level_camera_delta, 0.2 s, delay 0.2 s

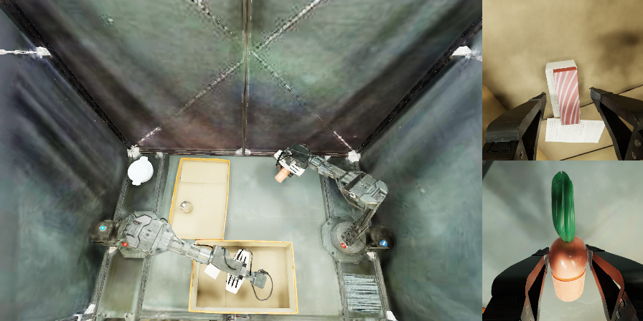R 222 1069 463, 2 100 -3, 71 -3 -70, 39. L -11 1094 24, 2 100 -2, -35 -1 -94, 51. Camera 1136, 0 90 45, 100 -1 0

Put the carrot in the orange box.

R499491501502500502489 L494507500501501502501
